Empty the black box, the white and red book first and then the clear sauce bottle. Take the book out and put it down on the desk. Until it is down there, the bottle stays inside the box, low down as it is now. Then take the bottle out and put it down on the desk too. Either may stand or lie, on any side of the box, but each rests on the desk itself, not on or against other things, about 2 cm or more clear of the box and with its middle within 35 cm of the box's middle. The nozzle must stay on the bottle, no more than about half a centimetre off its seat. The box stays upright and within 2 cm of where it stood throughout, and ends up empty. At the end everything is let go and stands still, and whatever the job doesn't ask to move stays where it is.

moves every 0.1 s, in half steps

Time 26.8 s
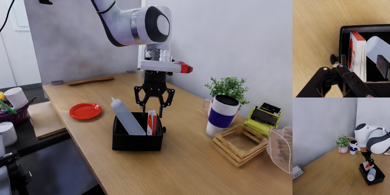C528 R511577363501594465400499494055e446444315

R506516501
R504512501
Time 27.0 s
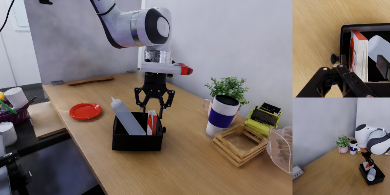C528 R512578363501594465400499494055e446445315

R502506502
hold
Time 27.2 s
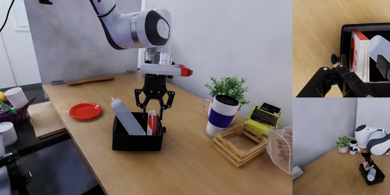C528 R512579363502594465400499494055e447445315

hold
hold
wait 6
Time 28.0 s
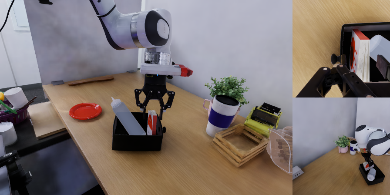C528 R512579363502594466400500494055e447445315

R500498500500500500460
R500498500500500500460
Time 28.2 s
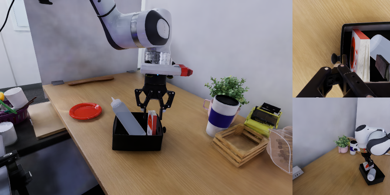C528 R512579363502594466400500494047e447445315

R500498498500500500460
R500498498500500500460
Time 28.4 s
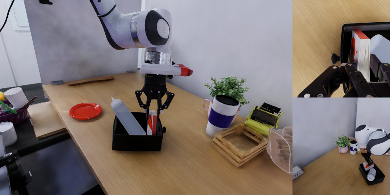C528 R512579363502594466400500494028e447445315

R500498498500500500466
R500498498500500500476
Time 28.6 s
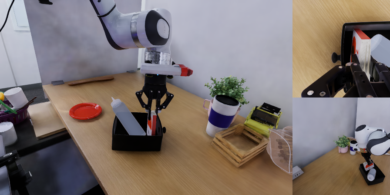C528 R512579363502594466400500494019e447445315

R500498498500500500480
R500498498500500500480
R500498498500500500480
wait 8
R498484500504500501490
R498470502511500502490
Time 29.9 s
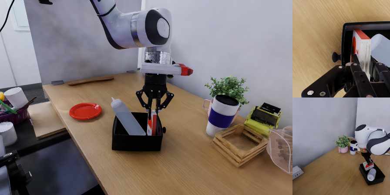C528 R512578364502594466400500494019e447444315

R498444502519500503490
R494424503527500504490
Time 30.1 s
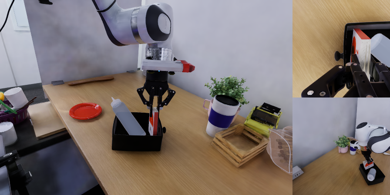C528 R514573364503595470400502495019e446441312

R490402500533498505490
R485384494537498506490
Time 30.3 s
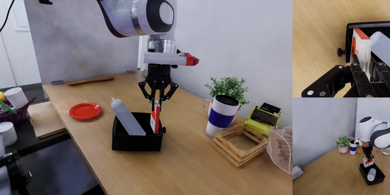C528 R514568365503597476400502496019e445437308

R482388479536494508490
R482398462533492507490
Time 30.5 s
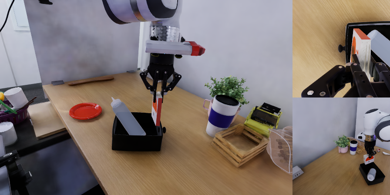C528 R515559363502599484400501495019e443431302

R482434436527488506490
R481466418521486507490
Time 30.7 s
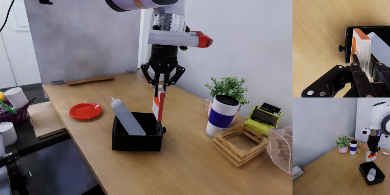C528 R515553359502599489400501493019e440425296

R482488424515486506490
R483502422513486504490
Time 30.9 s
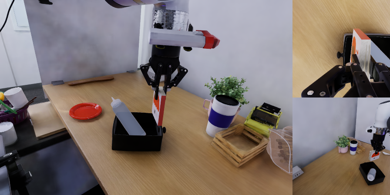C528 R514552352501600492400500491019e438422291

R486506423513484504490
R489508417513482504490
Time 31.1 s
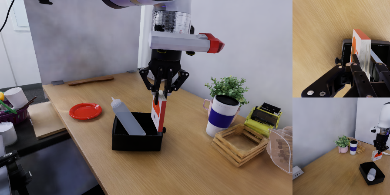C528 R514553346501600493401500488019e437421288

R490504437511486502490
R494508434511486502490
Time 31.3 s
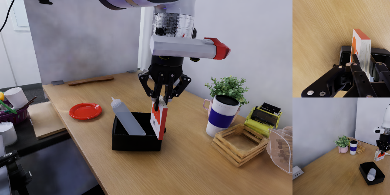C528 R513554339500600494401499485019e437420286

R494514434511486502490
R496520424511486502490
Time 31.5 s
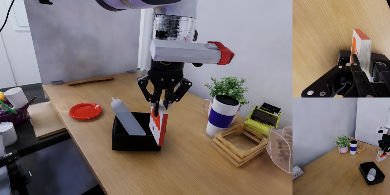C528 R513556334500600496402499482019e436419284

R499516441510488500490
R500530449508490501490
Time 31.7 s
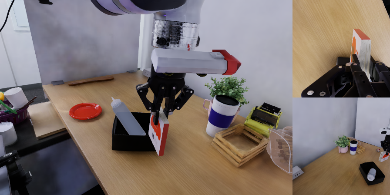C528 R513558329499600497402499480019e436418282

R501546455508490499490
R501560457508492499490
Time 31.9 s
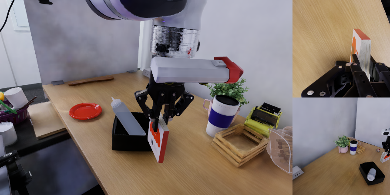C528 R512561324500600498403499477019e437418281

R504578463506494499490
R508584472506496501490
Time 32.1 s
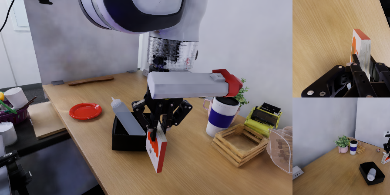C528 R511565322500600498403499477019e438419282

R512584484504496501490
R513572494
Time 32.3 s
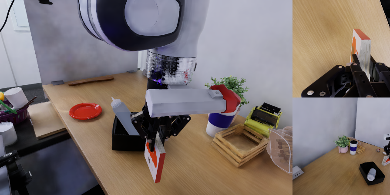C528 R511570320499600498403499477019e441421283

R514562500
R515550504
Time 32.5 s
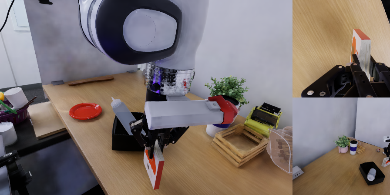C528 R511574319499600498403499476019e444423285

R515542506
R517536507
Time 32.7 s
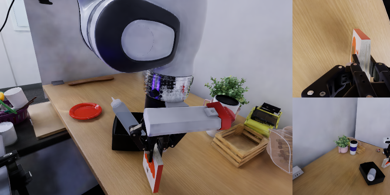C528 R511577318499600498403499476019e445424286

R517532507
R517530507
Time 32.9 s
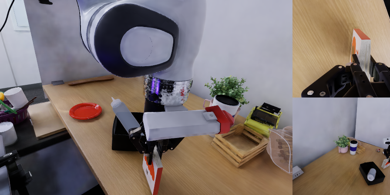C528 R511578318499600498403499476019e446424286

R517530507
R518530509
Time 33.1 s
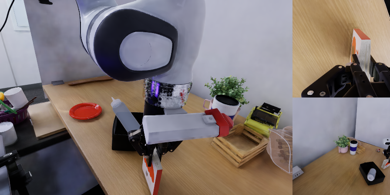C528 R511580318499600498403499476019e447425286

R518528509
R520522511
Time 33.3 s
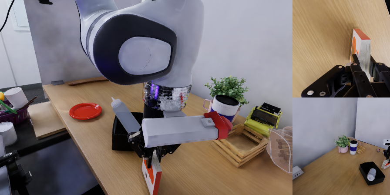C528 R510581317499600498403499476019e448426287

R520518511
R520514511
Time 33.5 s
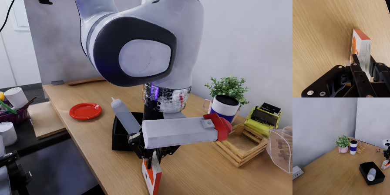C528 R511581317499600498403499476019e448426287

R520512511
R520512511
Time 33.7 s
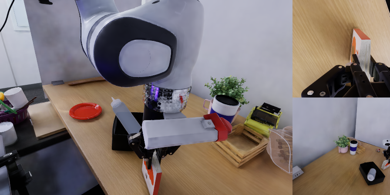C528 R511581318499600498403499476019e449426287

R518512511
R516510510
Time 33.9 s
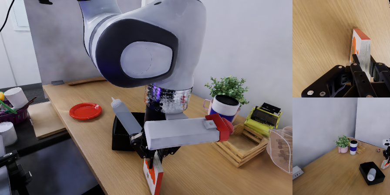C528 R512582318499600500403499476019e449427287

R511510506
R507506503
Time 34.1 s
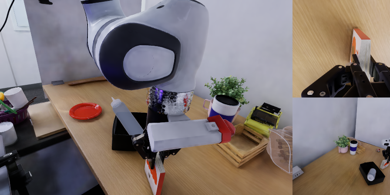C528 R513583319499600500403499475019e450427287

hold
hold
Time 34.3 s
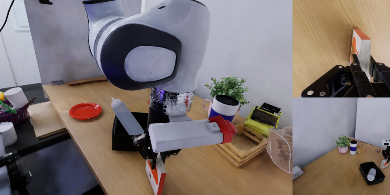C528 R513583319499600500403499475019e450427287

hold
hold
R498500500500500500540
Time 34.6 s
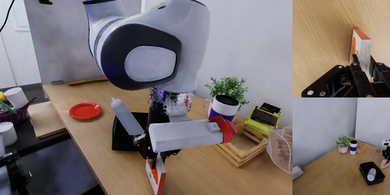C528 R513583319499600500403499475019e450428288

R498498498500500500540
R498496498500500500540
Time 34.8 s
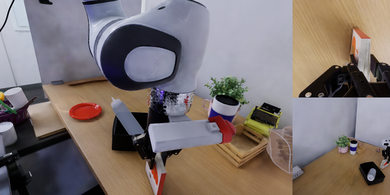C528 R513583319499600500403499475032e451428288

R499494496500500500540
R499478496500500500537
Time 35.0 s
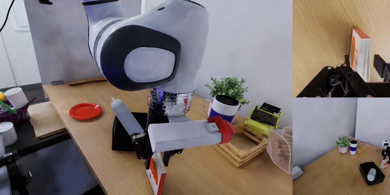C528 R513583319499600500403499475050e451428288

R501464496502500502529
R499428496502496502520
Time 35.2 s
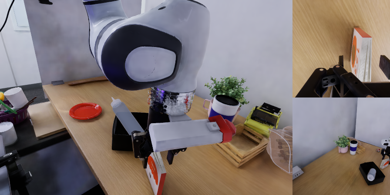C528 R514582319500600501403500475068e450427287

R495396497503494504511
R483376511505486505500
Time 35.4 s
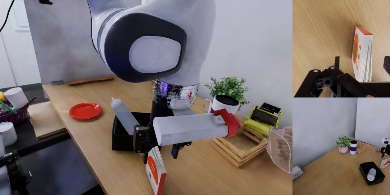C528 R515578320499600502404500473075e448425286

R474370526507480507500
R457394560514468510500
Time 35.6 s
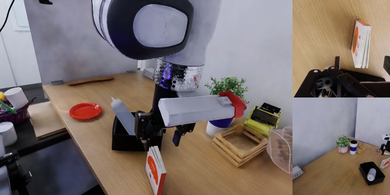C528 R514569324498600504405499468075e444422283

R445424586516460512500
R435456612521450515500
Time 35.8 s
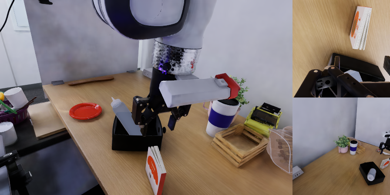C528 R511564331495599509409499458075e441420282

R432478630521444517500
R437490628521446515500
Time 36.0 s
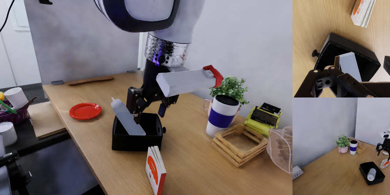C528 R505563342490599514416499446075e440420283

R447496622519448515500
R460510593514458514500
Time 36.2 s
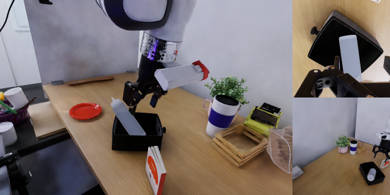C528 R501563352486597517423500436075e442422285

R471518571510468513500
R482526541506480509500
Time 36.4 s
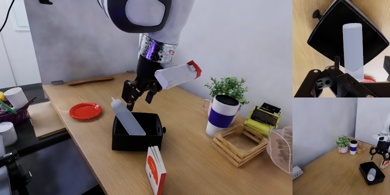C528 R499564358483597519429501430075e444423287

R488530524503488508500
R489526510501492506500
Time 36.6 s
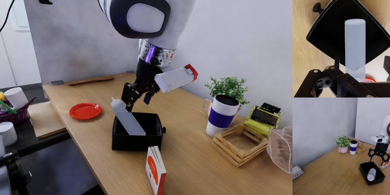C528 R497567360480596519431500428075e446425289

R494520503
R498510498
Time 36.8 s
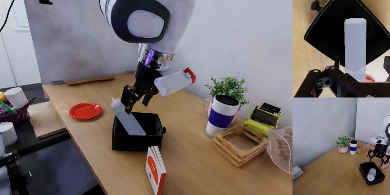C528 R497569361479596519432500427075e447426289

hold
R501496496
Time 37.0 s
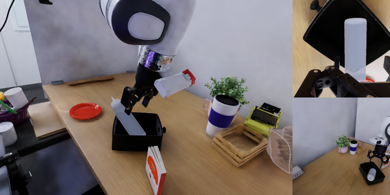C528 R497569361479596519432499427075e448427290

R501494496
R501494496
R501494496
R499494496
R499494496
R497496496
R497496496
R497496496
R497496496
R497496496
R497496496
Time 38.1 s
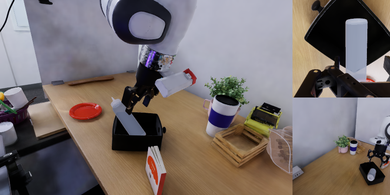C528 R497569361479596520432500427075e448427290

R497498494
R495498495
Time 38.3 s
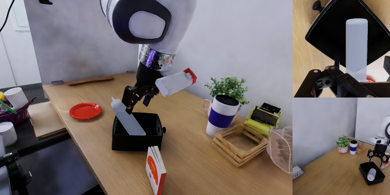C528 R497569361479596520432500427075e448427290

R495500495
R495500495
R497500494
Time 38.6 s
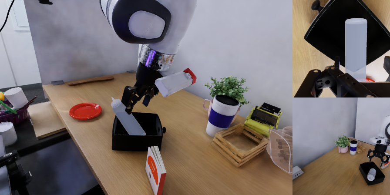C528 R497569361479596519432500427075e448427289

R497500496
hold
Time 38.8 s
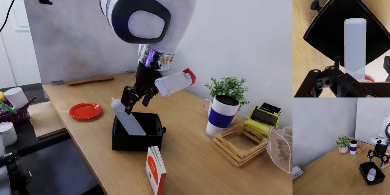C528 R497569360479596519432500427075e447426289

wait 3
R498514502
R497528505
